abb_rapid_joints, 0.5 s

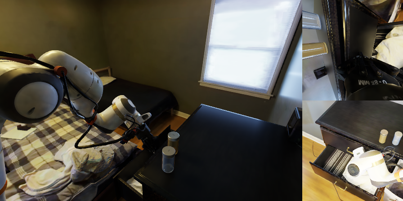R joints -3 14 10 -122 -58 113 42, 544 -105 -89, -1 -75 -66, -1 66 -75, 1. Camera 108 -401 464, 71 55 -44, 61 -79 -1
MoveAbsJ [-2.6,13.5,10.2,-122.2,-57.9,112.9,41.7], vmax, fine, tool0;
g_MoveTo 0.6;

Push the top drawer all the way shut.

MoveAbsJ [-3.6,10.9,9.7,-124.8,-59.6,114.2,41.0], vmax, fine, tool0;
g_MoveTo 0.0;
